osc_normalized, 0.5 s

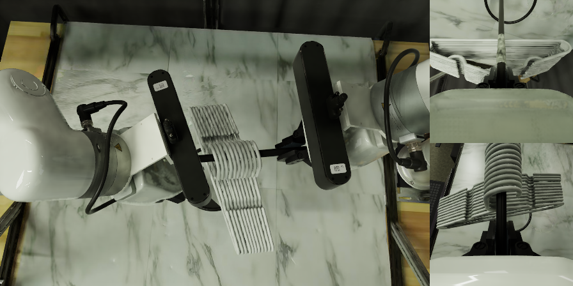R -99 -129 389, -10 57 -82, 99 17 0, 12. L -124 22 361, 23 -53 -82, 93 38 2, 12. Camera -277 -21 968, 30 1 -95, 6 -100 1

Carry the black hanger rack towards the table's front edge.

[-0.315, 0.158, -0.103, 0.000, 0.000, 0.000, 1.00, -0.319, 0.154, -0.099, 0.000, 0.000, 0.000, 1.00]
